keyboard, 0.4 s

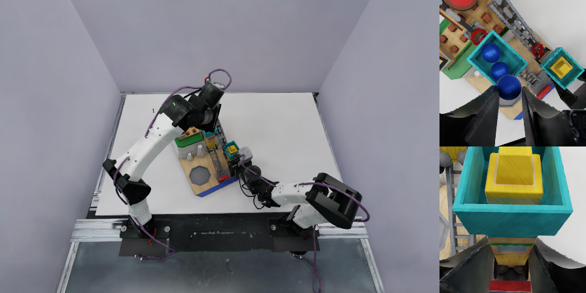R 70 855 438, -45 21 87, 89 -1 46, 31. L -33 647 481, 21 76 62, 95 1 -32, 27. Camera 950, 1 86 51, 100 -1 0

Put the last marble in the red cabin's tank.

R> x14 L> f1 w1 x14
